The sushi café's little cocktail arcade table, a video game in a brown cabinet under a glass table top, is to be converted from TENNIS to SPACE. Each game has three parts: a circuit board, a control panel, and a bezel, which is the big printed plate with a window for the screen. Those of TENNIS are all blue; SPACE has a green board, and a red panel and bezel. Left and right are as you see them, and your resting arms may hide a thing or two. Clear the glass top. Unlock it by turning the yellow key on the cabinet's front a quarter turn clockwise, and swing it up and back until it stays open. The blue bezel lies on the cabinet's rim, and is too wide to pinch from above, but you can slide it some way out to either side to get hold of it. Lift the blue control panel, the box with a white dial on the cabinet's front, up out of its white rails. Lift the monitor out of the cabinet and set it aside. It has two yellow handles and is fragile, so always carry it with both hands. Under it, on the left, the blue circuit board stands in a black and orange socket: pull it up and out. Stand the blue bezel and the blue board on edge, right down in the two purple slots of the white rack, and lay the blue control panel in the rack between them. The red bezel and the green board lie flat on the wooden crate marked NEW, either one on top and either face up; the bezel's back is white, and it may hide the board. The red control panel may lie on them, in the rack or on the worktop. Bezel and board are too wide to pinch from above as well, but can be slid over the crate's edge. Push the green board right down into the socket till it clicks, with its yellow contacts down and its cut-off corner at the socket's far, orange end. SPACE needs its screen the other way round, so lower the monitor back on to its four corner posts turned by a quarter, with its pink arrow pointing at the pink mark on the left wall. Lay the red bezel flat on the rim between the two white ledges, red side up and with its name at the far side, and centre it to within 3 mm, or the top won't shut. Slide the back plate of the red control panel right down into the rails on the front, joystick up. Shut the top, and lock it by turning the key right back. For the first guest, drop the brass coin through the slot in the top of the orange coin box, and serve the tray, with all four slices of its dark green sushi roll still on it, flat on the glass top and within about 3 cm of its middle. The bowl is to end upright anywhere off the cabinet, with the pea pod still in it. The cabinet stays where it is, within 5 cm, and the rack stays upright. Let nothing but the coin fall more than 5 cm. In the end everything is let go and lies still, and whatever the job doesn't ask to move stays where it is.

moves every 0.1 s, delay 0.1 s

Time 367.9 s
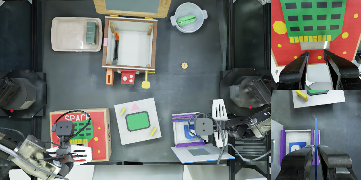C589 R557691228458591497505499400004 L448692203499600499600501506025

R501505498
R501504497
R501504498
R501503499
hold
hold
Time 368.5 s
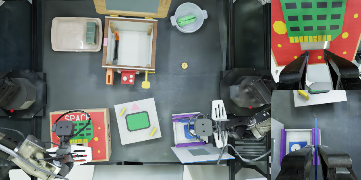C589 R558692227459591497506499400004 L448692203499600499600501506025

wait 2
R500505500
R500507499
R499508499
R499508499
R500508499499500501497
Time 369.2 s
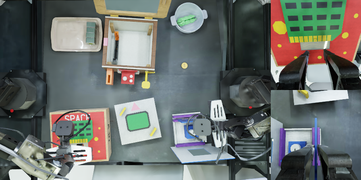C589 R558694227459591497506499400004 L448692203499600499600501506025

R500508499
R500505499
R500503500
hold
hold
